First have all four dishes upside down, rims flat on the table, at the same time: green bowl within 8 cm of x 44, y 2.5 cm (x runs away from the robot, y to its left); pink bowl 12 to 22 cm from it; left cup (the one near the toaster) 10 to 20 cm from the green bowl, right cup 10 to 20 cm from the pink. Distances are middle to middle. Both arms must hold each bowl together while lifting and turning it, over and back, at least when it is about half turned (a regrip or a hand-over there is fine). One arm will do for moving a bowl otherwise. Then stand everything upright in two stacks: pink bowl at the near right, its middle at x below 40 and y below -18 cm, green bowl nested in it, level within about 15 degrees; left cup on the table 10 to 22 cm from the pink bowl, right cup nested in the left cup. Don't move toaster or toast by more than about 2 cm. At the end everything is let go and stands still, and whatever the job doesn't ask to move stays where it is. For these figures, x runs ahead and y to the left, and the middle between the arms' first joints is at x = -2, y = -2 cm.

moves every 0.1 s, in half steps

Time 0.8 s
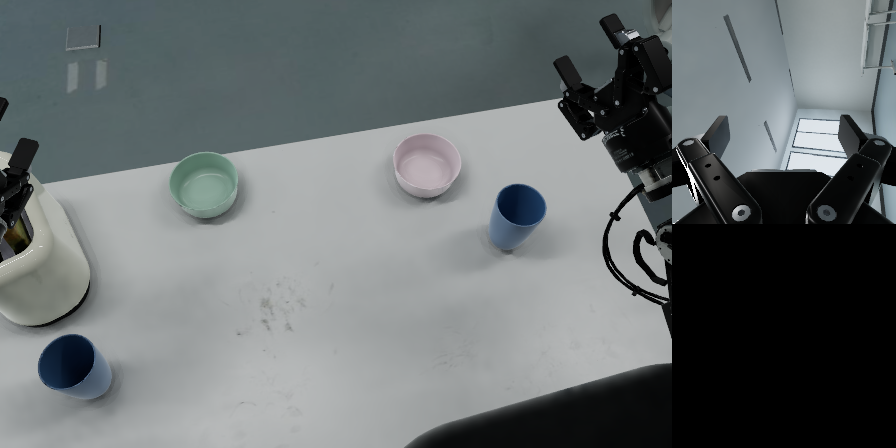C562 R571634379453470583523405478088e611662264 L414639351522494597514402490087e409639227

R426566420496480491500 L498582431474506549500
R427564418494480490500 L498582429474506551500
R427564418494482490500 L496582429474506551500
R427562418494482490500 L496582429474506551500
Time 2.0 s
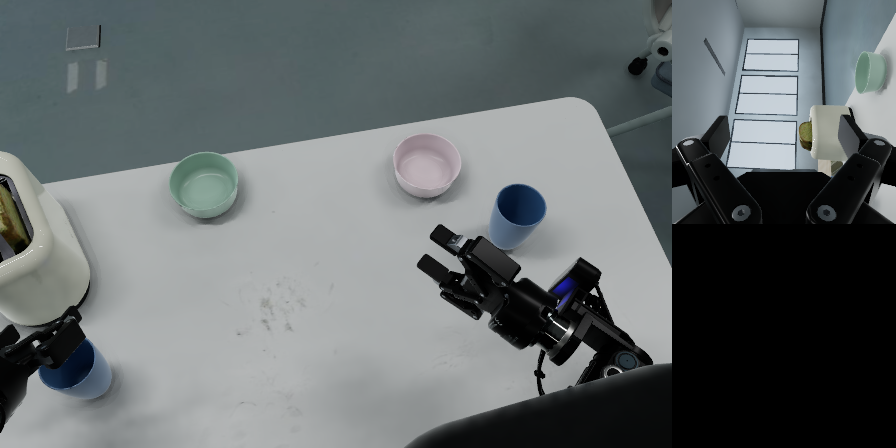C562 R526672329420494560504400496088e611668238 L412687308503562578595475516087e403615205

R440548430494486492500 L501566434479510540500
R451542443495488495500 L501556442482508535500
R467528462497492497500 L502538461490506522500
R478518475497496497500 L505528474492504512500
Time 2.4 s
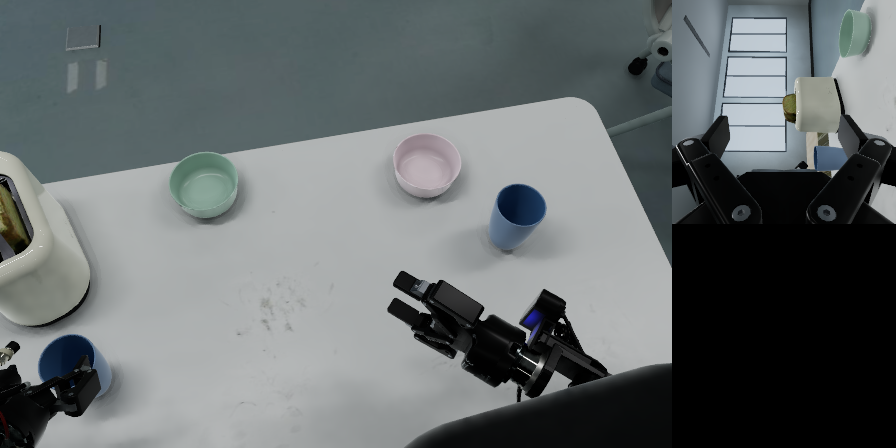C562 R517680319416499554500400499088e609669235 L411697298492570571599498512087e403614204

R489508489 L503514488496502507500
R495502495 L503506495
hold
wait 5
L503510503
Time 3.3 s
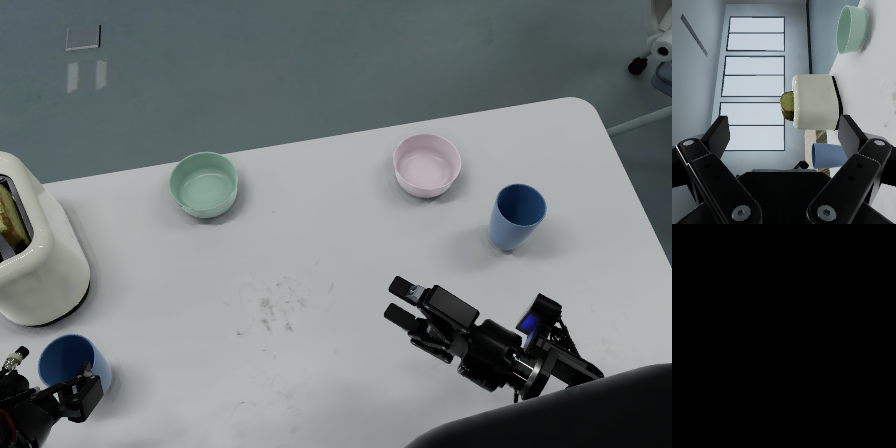C562 R516680318416500554500400500088e609669235 L412699297491570570599500512087e403616205

L505518505
L500536515
L500546523
L499542527
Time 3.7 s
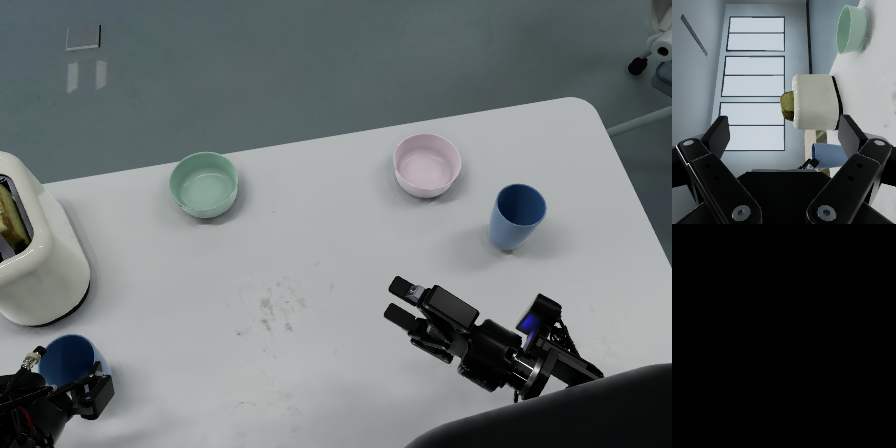C562 R516680318416500554500400500088e609669235 L413706300492571570599500511087e404623206

L498532529
L497522526
L499516520
L499506512
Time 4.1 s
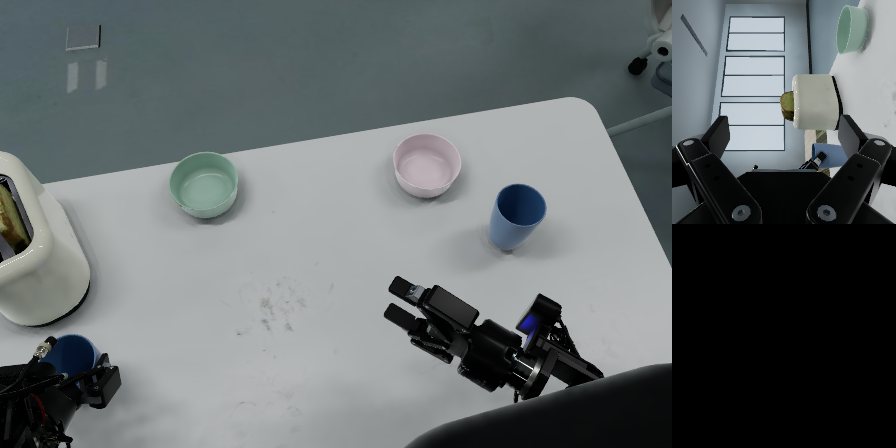C562 R516680318416500554500400500088e609669235 L412711304491571570599500512087e404629209

L498500506
L497498503
hold
hold
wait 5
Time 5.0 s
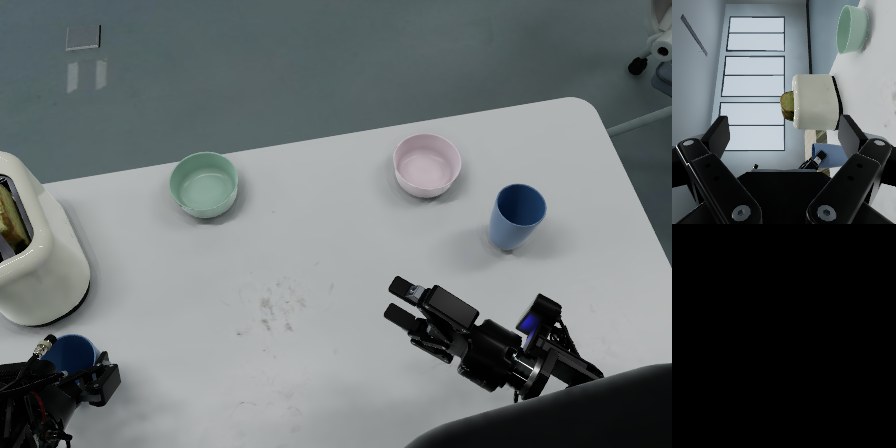C562 R516680318416500554500400500088e609669235 L412711304491571570599500512087e404629209

L500500500501500498460
L500500500501500498460
L500500500500500500460
L500498500500500500460
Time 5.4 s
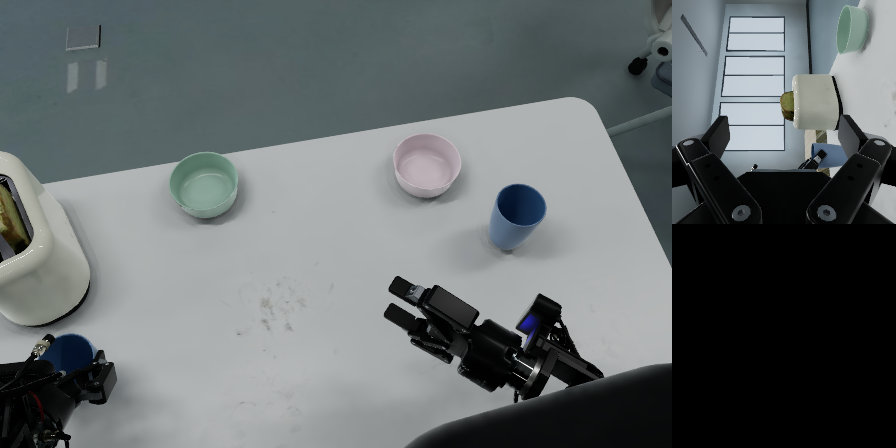C562 R516680318416500554500400500088e609669235 L412710304492571570599500512076e404629209

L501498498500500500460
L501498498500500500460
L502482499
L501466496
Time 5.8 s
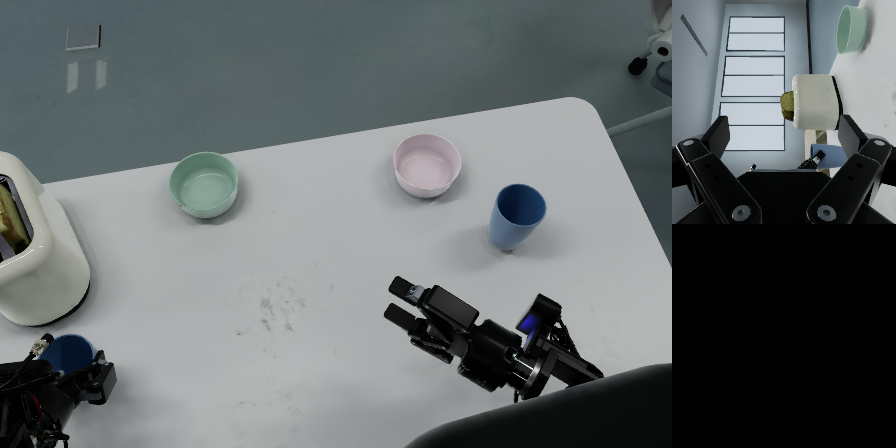C562 R516680318416500554500400500088e609669235 L412708304492571570599499512076e404627209

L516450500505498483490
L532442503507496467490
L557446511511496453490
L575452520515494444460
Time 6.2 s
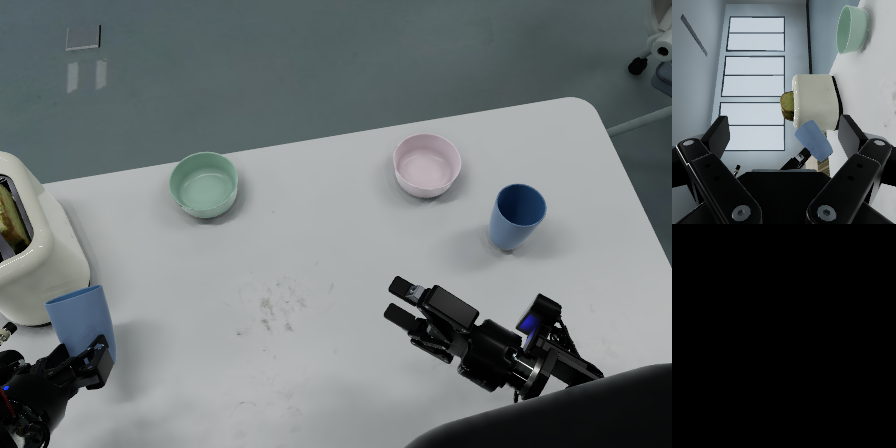C562 R516680318416500554500400500088e609669235 L420699305506568573596476514055e403622207

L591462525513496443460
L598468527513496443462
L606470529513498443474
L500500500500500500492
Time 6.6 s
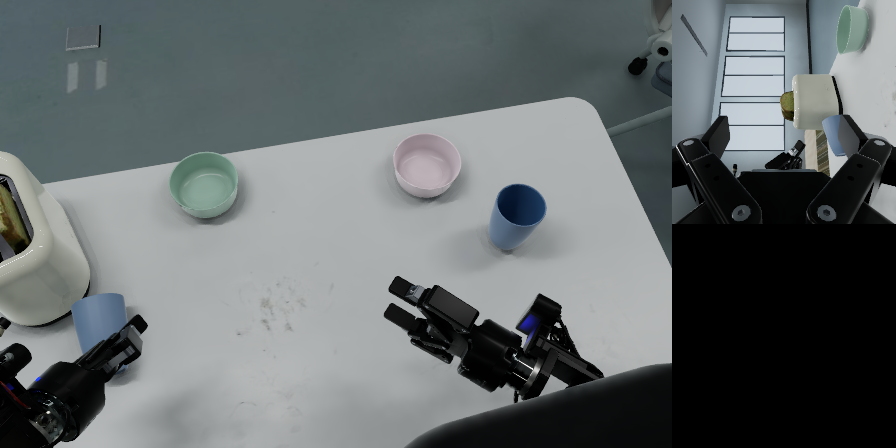C562 R516680318416500554500400500088e609669235 L438692310529553579579440512000e404628207

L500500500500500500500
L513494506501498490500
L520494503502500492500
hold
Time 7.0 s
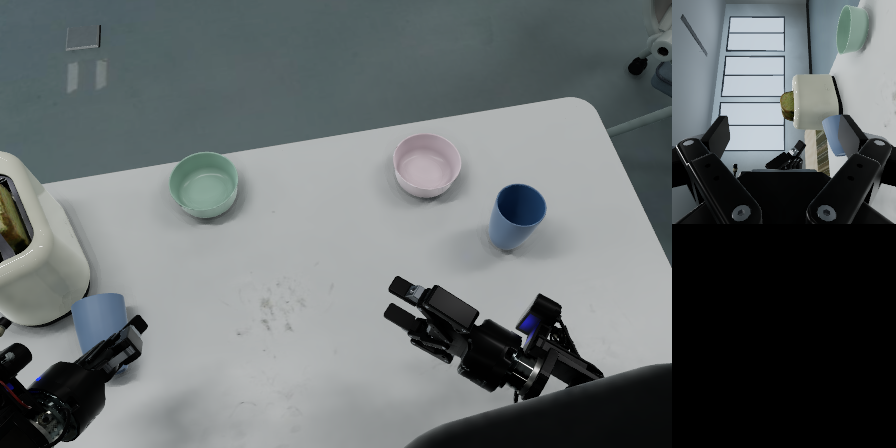C562 R516680318416500554500400500088e609669235 L439692311530553580577438512000e404628207

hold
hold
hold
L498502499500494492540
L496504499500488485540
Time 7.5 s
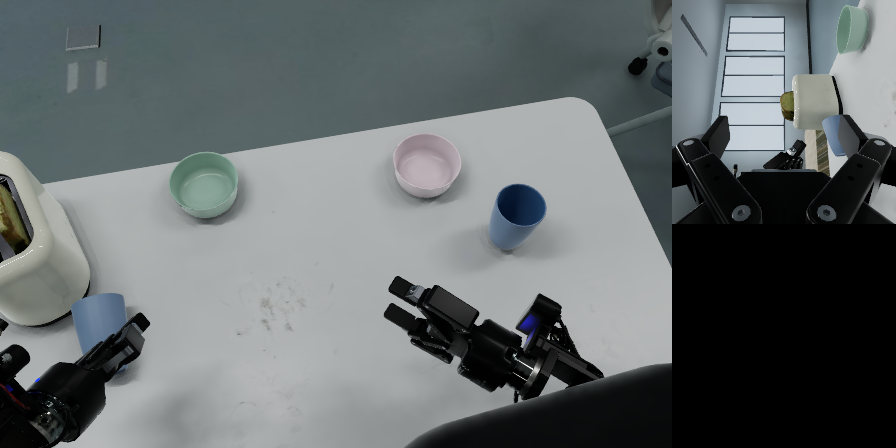C562 R516680318416500554500400500088e609669235 L439691311529552581575435515019e404628206

L491510495497478472540
L488514492496468462540
L484520490496460453540
L487524488496456447531
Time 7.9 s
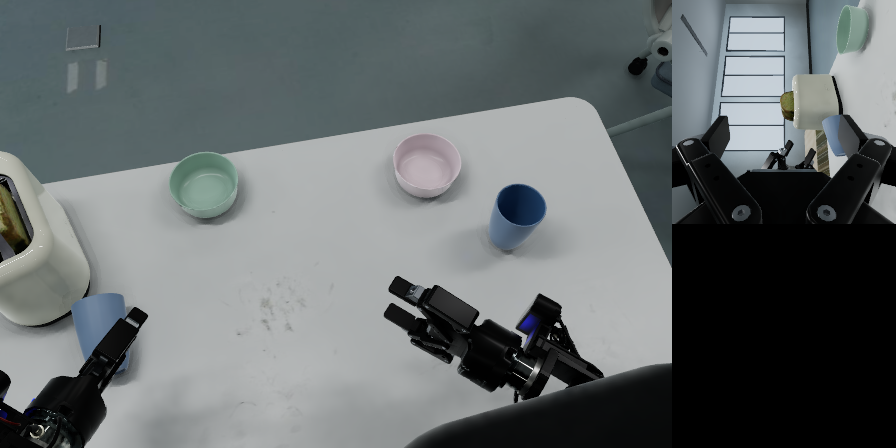C562 R516680318416500554500400500088e609669235 L436694310522545586546417532077e406632203

L485526486494452445515
L485524488495452443500
L487522486497452443500
L487520488496452445500
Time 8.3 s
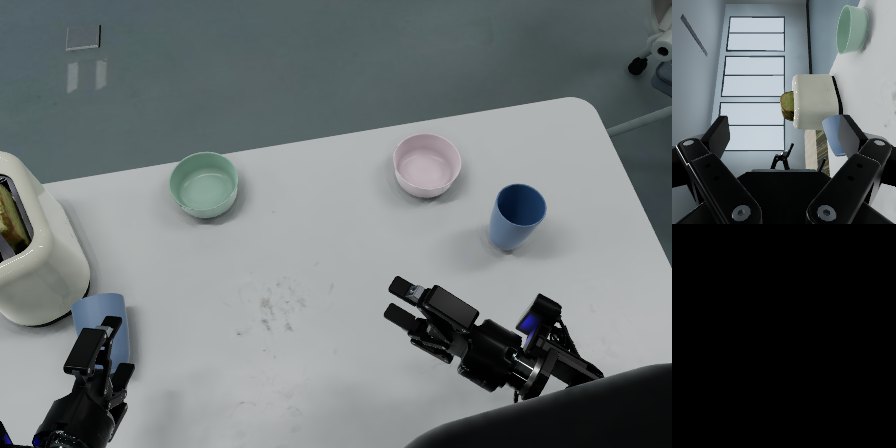C562 R516680318416500554500400500088e609669235 L432698308508542590496410543087e410640198

L489520487497452443500
L487520488497452443500
L485522488497452443500
L487518488498452446500
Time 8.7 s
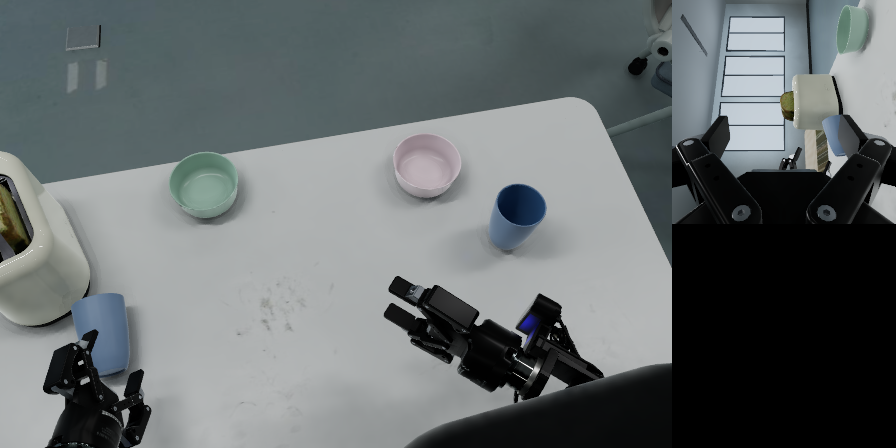C562 R516680318416500554500400500088e609669235 L428702305494544589446423534087e417649193

L487518488496452445500
L486518490497450443500
L486518490498450446500
L486518490498450446500
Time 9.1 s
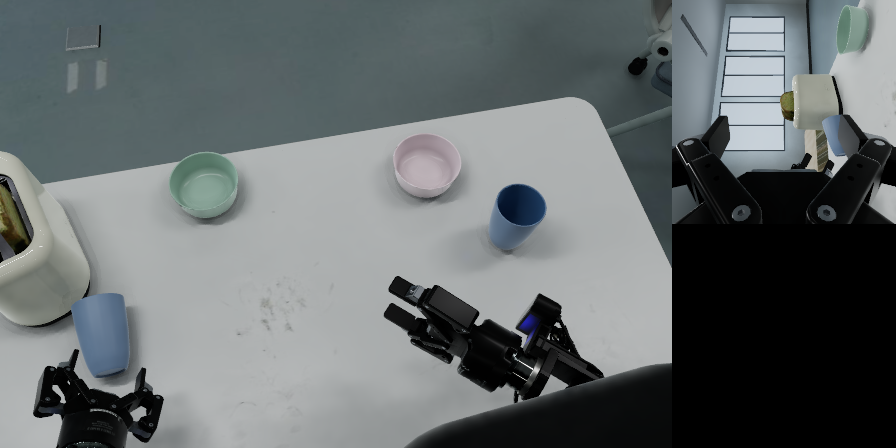C562 R516680318416500554500400500088e609669235 L425707303481552583412453510087e427659190

L486518490498450446500
L486516490498450446500
L488514491499456450500
L487510494499462456500e529524516
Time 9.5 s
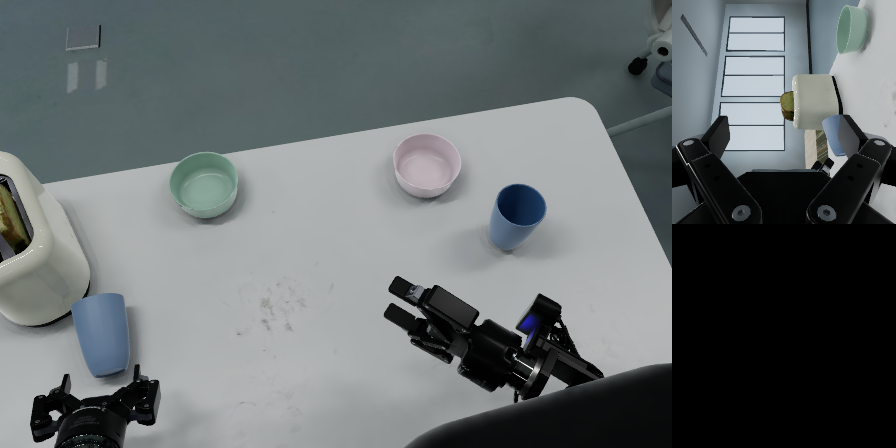C562 R516680318416500554500400500088e609669235 L422711300477563574403490478087e438667191

L490506497500472471500e506510516
L492502500498482483500
L498502501498492491500
L497498503
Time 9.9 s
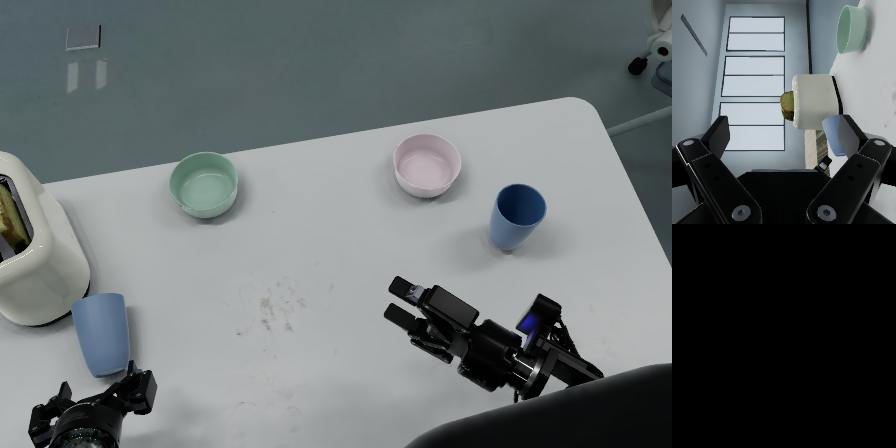C562 R516680318416500554500400500088e609669235 L421712299476566571405501468087e439669193

hold
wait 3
L498508506
L496514507
L496526515
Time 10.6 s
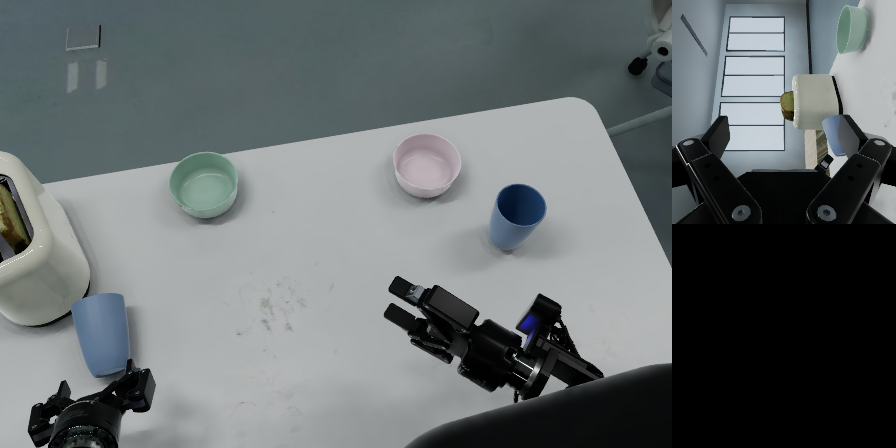C562 R516680318416500554500400500088e609669235 L420714300476566571405500467087e438669195

L494534521e475494522
L492542531e471496531
L484544537
L489536534
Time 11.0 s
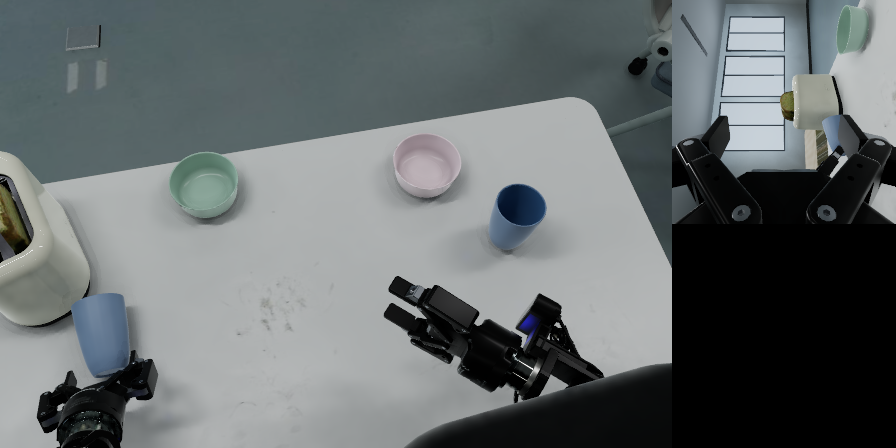C562 R516680318416500554500400500088e609669235 L418722306476566571405500467087e435669200

L492526531
L496518524
L497514518
L502508509e487494511
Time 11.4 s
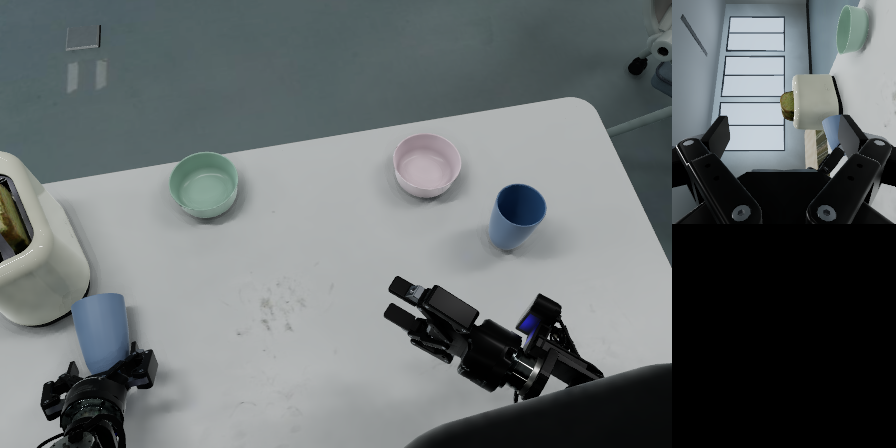C562 R516680318416500554500400500088e609669235 L417726310476566571405501467087e435669205

L503502503e486494505
hold
hold
hold
hold
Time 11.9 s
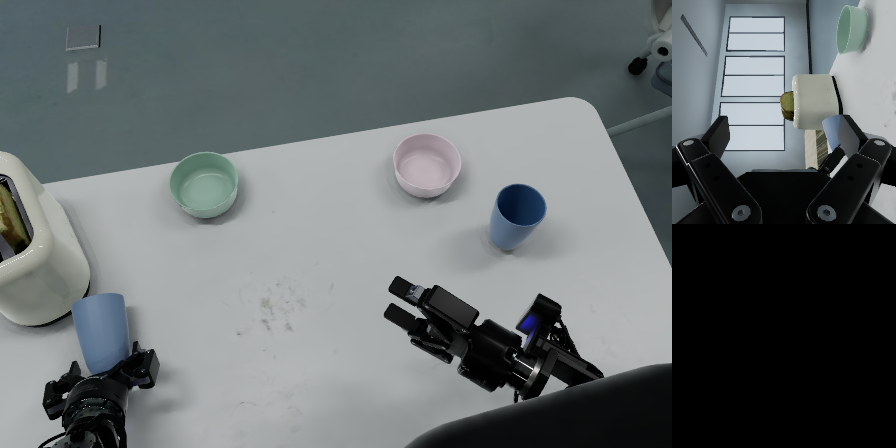C562 R516680318416500554500400500088e609669235 L417726310476566571405501468087e433669205

R502496501493498504500 L499498502500498500460
R503492503485496508500 L499498502500498500460
R509484506472492513500 L504500501500500500460
R512476509460490518500 L504500501500500500460
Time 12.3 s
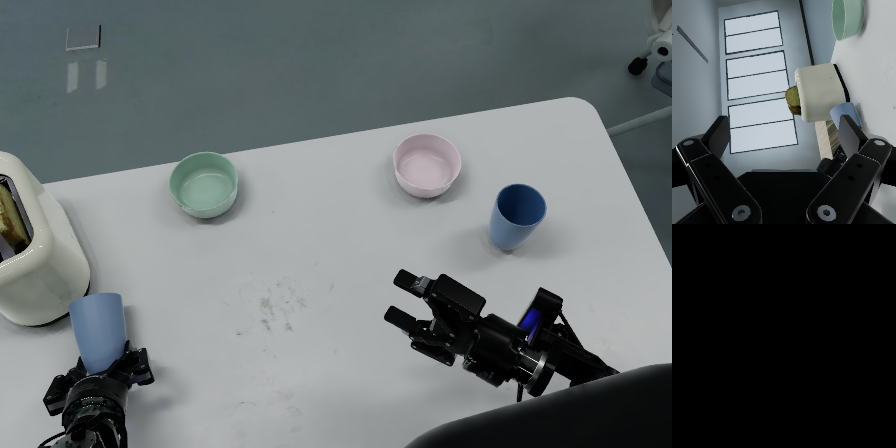C562 R517679318414502551508402518088e610669237 L417726311475566571406500467065e433669206

R515466512450488524500 L502490501500500500460
R515464512441486526500 L502480501501502498460e485490496
R517460515441484526500 L506456502503506505490e477484492
R517462515439486525500 L506438502504510516490
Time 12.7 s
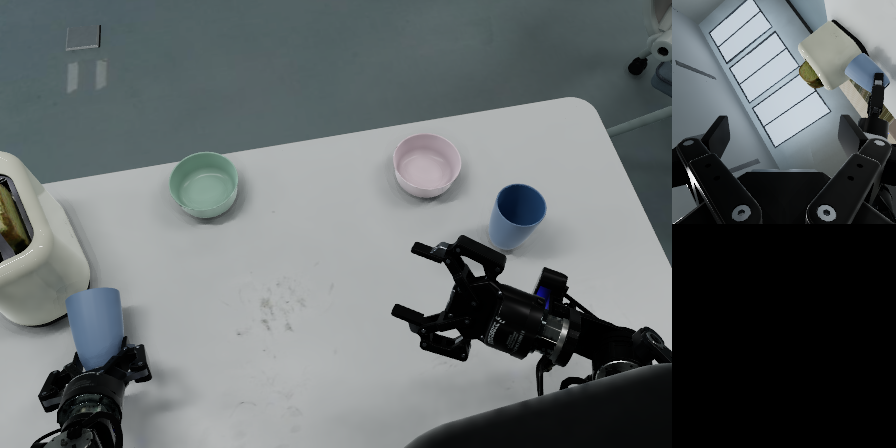C562 R520671320408504540523423560088e615665244 L417719311475565572405498469065e430667205

R518464517438488523500 L523446506508528533490
R519464515438488523500 L535462509510540548490
R519462515440490523500e538452550 L549476509509546550490
R519464515438492523500e537448547 L557476511511546553490
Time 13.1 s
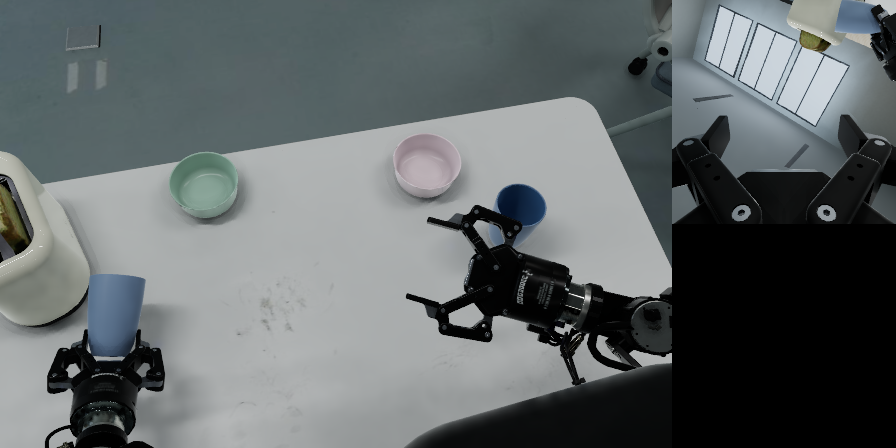C562 R523663322405502530528466590088e621658252 L424711314477550583406466495065e425662203

R518474511446492516500 L563478513511546553490
R516474509454492517500 L568476518511546551490
R512480509468496512500 L569478521512546549490
R508488508481498507500e519466522 L569480521514544549490
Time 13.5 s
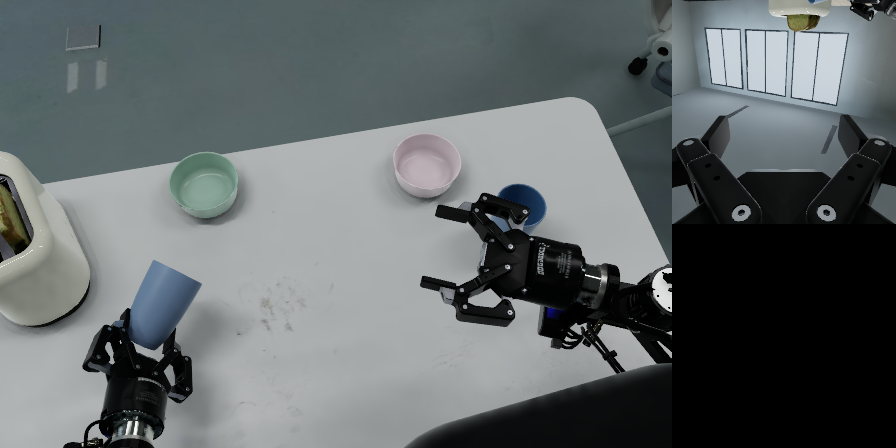C562 R525658323403500525525498597088e624654257 L438706317490536593428433518065e421659206

R503492505491500504500e521462522 L573482522513544551490e493496525
R503502503 L575484522514544549490
L577486521512544547490
L581486522514544549490
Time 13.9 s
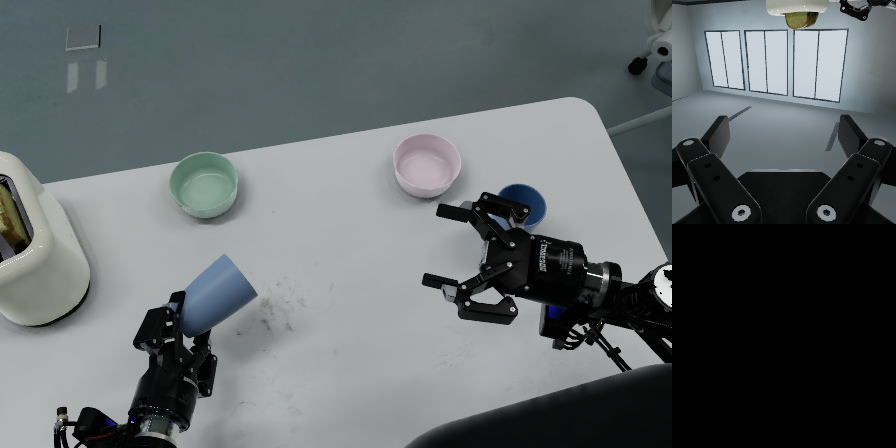C562 R525658323403500525525501597088e626649259 L455702321511526596466410528065e419658213

R501498502e510474515 L578484525516544550490
R501498502e512470518 L578488525514544549490
L578488525516542550490
L580486526518542548490
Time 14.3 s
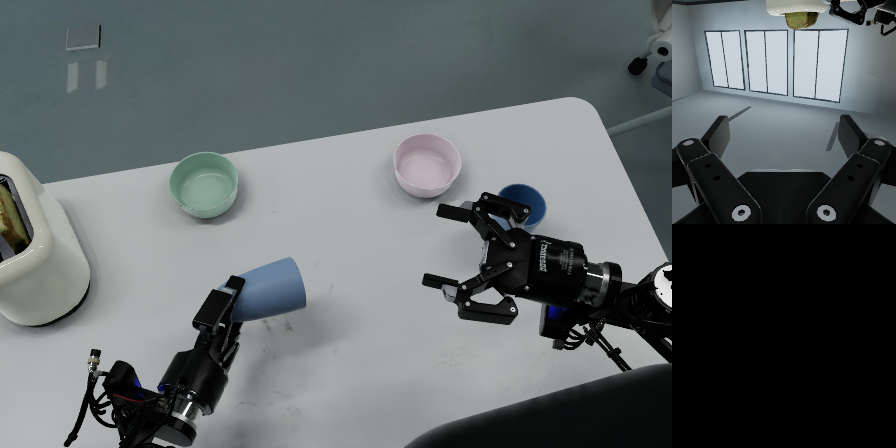C562 R526658323403500525525501597088e628646261 L472700326532523592509403521065e418655224

L582488526516544548490
Re507480512 L582488526516544548490
Re507476514 L580488526519544551490
L581488524519544551490
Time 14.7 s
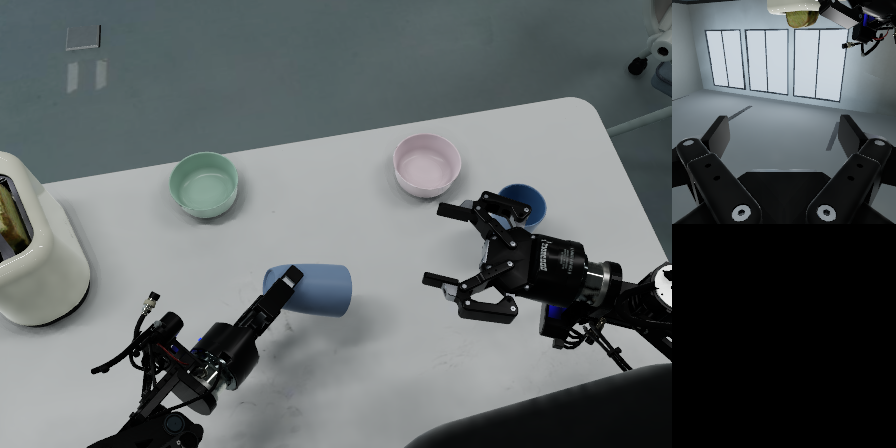C562 R526658324403500525525500597088e629643263 L488699330551528581548412501065e419651237

L579490523517542550490
L578490525519542551490
L574492524519544551490
Re503482511 L573496522519544551490
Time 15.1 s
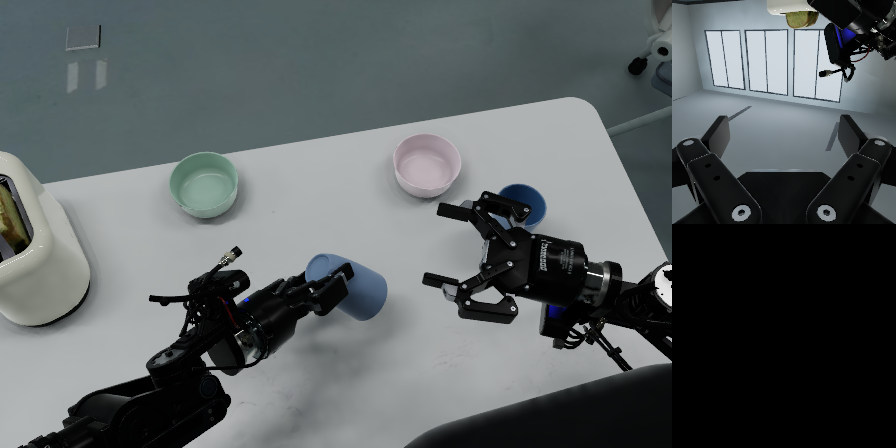C562 R526658324403500526526500597088e629643263 L504699333562541567572437471065e424644252

Re505480514 L567498522521542553490
L563500519521542553490
L557504518522542556490
L552508516522542556490
